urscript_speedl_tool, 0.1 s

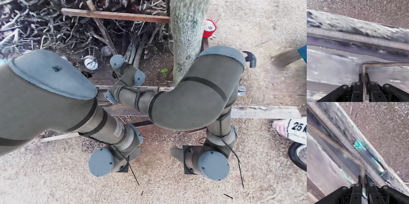R -191 739 404, 1 100 0, 67 0 74, 9. L -457 734 357, 0 100 -1, 99 0 16, 9. Camera 754, -1 93 38, 100 2 0

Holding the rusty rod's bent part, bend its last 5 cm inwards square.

speedl(in_tool([-0.028, 0.021, 0.000, -0.01, 0.00, 0.52]), a=5) # right
rq_move(255) # right
speedl(in_tool([-0.005, 0.043, 0.000, 0.00, 0.00, 0.00]), a=5) # left
rq_move(255) # left
